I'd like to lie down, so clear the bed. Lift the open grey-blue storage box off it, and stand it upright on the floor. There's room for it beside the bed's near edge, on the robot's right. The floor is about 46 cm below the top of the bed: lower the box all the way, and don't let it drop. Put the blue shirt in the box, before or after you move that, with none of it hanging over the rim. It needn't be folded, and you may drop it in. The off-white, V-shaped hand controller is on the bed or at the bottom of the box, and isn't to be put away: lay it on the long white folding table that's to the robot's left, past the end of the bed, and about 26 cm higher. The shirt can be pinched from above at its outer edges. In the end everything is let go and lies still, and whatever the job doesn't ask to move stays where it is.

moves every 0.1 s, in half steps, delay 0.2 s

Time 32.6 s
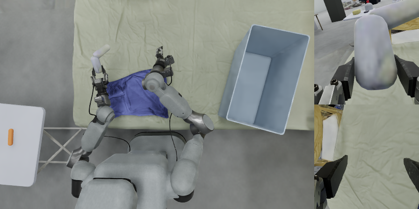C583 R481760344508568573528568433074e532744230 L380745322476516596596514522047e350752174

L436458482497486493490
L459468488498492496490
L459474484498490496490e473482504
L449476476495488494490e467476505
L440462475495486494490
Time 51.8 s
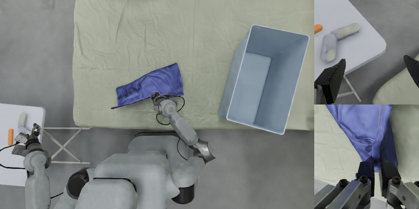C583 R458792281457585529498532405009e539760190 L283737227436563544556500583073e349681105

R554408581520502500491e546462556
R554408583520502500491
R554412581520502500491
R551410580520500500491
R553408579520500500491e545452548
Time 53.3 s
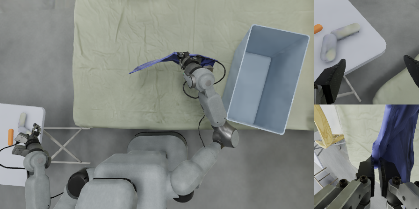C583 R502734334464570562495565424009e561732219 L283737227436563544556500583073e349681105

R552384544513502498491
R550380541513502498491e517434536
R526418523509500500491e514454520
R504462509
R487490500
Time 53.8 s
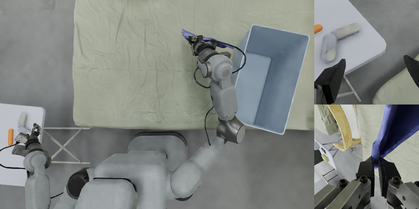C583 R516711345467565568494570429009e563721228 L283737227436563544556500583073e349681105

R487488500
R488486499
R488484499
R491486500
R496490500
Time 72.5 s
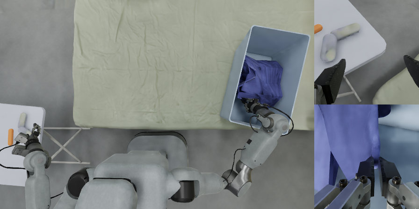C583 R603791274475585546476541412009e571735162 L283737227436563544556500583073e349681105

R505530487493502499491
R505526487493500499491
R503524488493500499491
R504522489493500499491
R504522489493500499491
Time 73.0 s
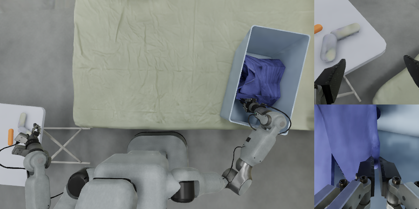C583 R603797273475587542476537410009e571735164 L283737227436563544556500583073e349681105

R503524488493500499491
R504518489
R504512489496502500536
R504508489497502499536
R502508490497500499529
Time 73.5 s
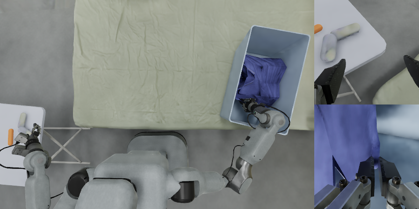C583 R603800272476588540476534409012e572735165 L283737227436563544556500583073e349681105

R500506496498500501510
R500504496
R498502496
hold
hold
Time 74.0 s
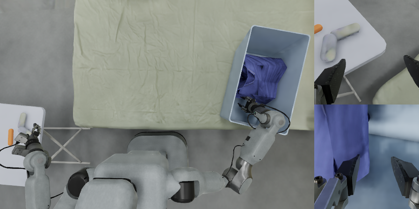C583 R604801271476589539476533409044e572734165 L283737227436563544556500583073e349681105

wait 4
R504472503499488489500
R505444506499476478500
R510426513498470472500
R510428511498470472500e541436498
R507430510497470475500e544426495
R504434505495470476500
R502434510497470475500
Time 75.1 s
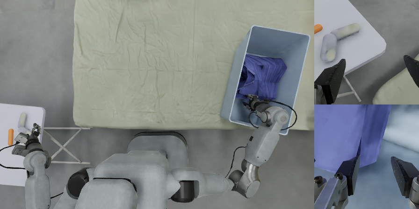C583 R606786273486593533502534406044e578725164 L283737227436563544556500583073e349681105

R503432516499470474500e530428499
R497428532502472472500e532420503
R491430537504472471500
R478434552507474472500
R474430567511474473500e520434524
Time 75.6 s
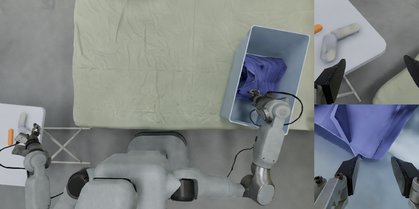C583 R606769278500595530534528410044e586708166 L283737227436563544556500583074e349681105

R468430577513474472500e520424528
R468436577511476473500
R465444572510472475500
R469450565509470478500
R478470542502470486500
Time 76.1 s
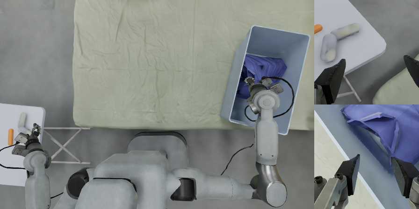C583 R599751296514590542560525424044e591692172 L283737227436563544556500583074e349681105

R488484521498474492500
R499494512498480496500
R501496506499488498500
R501500502495482498500
R476508516493478499500
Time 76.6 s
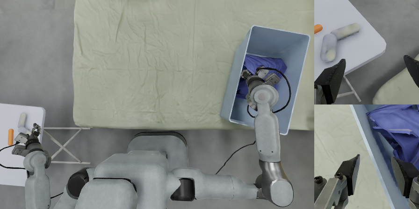C583 R594745304512588547578521441044e591682177 L283737227436563544556500583074e349681105

R504502500494478501500
R517506485491472500505
R537504471488466499505e438262551
R553502466487466495505e420290573
R540506472485462496500e418350589
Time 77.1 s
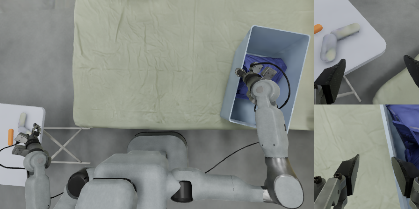C583 R587747308500589545589521459046e589663184 L283737227436563544556500583074e349681105

R530510479487476495500e450426563
R524510489494496496500
R508506494
hold
hold
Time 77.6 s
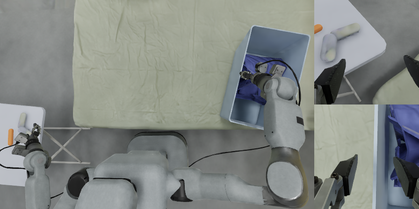C583 R593748304493592537596517476049e578637196 L283737227436563544556500583074e349681105

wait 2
R503528507495500494500
R505558515489500490500
R500572520484500490500e460496598
R502548514489500492500e457484582
R507546510492500493500
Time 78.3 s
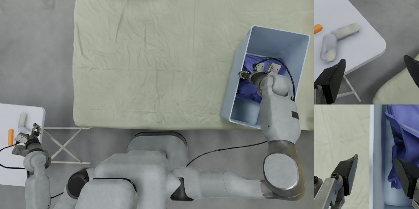C583 R594755306497594533596512474049e576638202 L283737227436563544556500583074e349681105

R510554506493502494500
R504554509493500494500e470510563
R500536513496500495500e464502559
R505530506
R507530501
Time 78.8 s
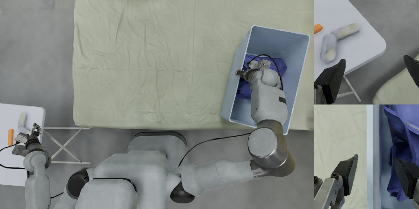C583 R594767309502596527596506473049e568639219 L283737227436563544556500583074e349681105

R502524504
R499516507e482504526
R499514507e480502527
R505516502
R505516502
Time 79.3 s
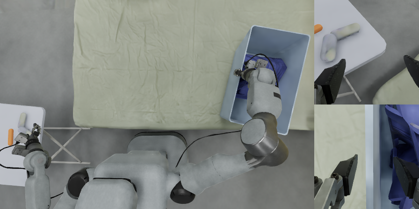C583 R594772311503596527596505473049e565641225 L283737227436563544556500583074e349681105

R502516504
R498508505500498500460
R497502504500498500460
R497500504500500500462
R501500502500500500480
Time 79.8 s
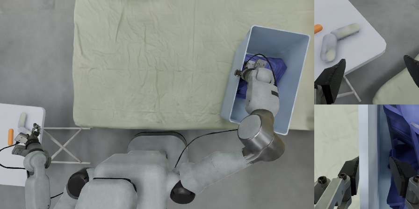C583 R595776311503597526596504473029e564642228 L283737227436563544556500583074e349681105

R502502499500500500489
R500502500500500500489
R499502498500500500489
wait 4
R505472497503500505490
R514442496502500510490
R517424499505502515490
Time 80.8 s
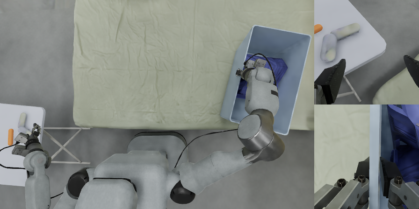C583 R595775311503596526596504474012e564642228 L283737227436563544556500583074e349681105

R512418507507500519490
R513416509509500524491e499484485
R520414510513500527492e499492494
R529418506512500525492
R532418507510502526493
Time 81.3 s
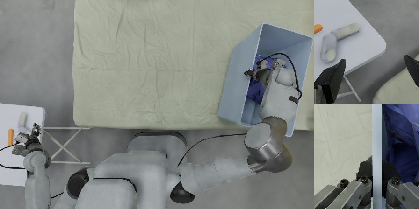C583 R600760308487595529594521474008e567639222 L283737227436563544556500583074e349681105

R523414493509502524494e471496536
R521408479507500514494
R511426462
R495440456
R470442459506500499494e455428479
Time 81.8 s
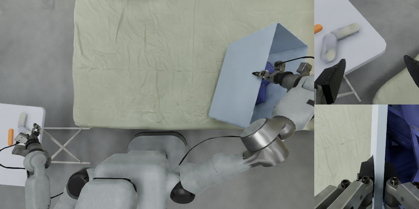C583 R603743302466588534586543474006e564638225 L283737227436563544556500583074e349681105

R468452480506500504495e455452503
R474472468502502499495
R479484450503504496495
R471482439502506499495
R474480464e468464489
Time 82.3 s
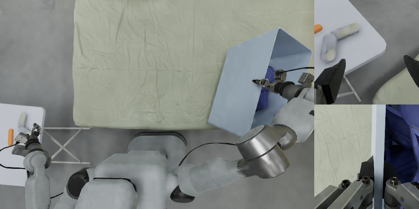C583 R599737290468588536587542474006e557626221 L283737227436563544556500583074e349681105

R478478468504504500495e466466489
R484480457505506497495
R484482437502508499495
R488486455500506500495
R496484460502508499495
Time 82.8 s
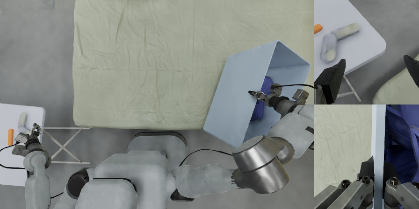C583 R593736275469587538585543469006e551617215 L283737227436563544556500583074e349681105

R505480454505510496495
R510480438505512496495
R507486455502510499495
R511486457502510499495
R517482452504512498495
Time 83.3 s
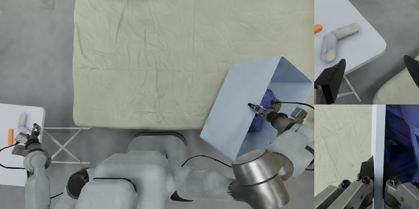C583 R593736260473588540582543461006e548611208 L283737227436563544556500583074e349681105

R527482441503516496495e498480453
R522486457503512496495e499484461
R519486460504510498495
R518484454504512500495
R526486437502516499495
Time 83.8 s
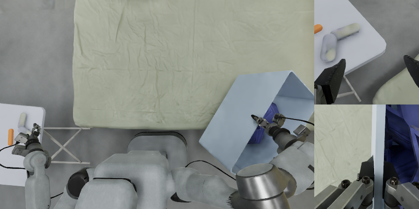C583 R596736246478588542577543452006e548609200 L283737227436563544556500583074e349681105

R522490452501512497495
R520488458503512496495e498490463
R522484452504512498495e499488456
R527486436503516496495
R522490452501512497495
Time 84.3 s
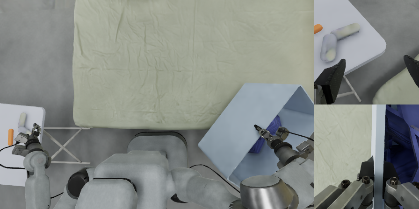C583 R600736232482587545571543444006e548607194 L283737227436563544556500583074e349681105

R522488457501512497495
R523486451504514498495
R528490434503518496495
R523490451501512497495e498494468
R519490456501512497495e497494466
